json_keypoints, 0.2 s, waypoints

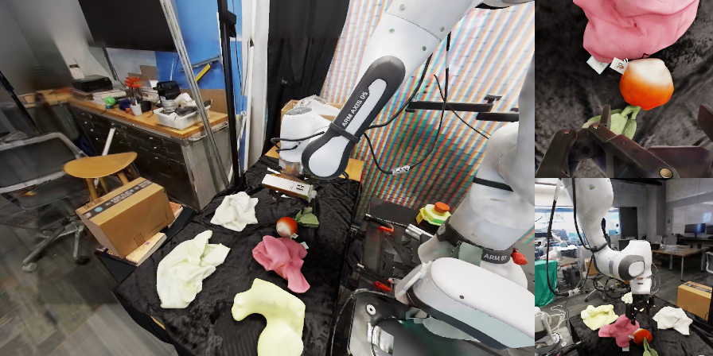R 465 59 133, -1 0 -100, 100 10 -1, 88. Camera 283 538 616, 41 -71 -57, -86 -51 2
{"arm": {"points": [466.3, 58.7, 252.8, 411.3, 53.4, 133.3, 518.8, 63.8, 132.2]}}

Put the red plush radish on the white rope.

{"arm": {"points": [467.6, 59.0, 248.9, 413.0, 53.6, 129.3, 520.6, 63.6, 128.6]}}
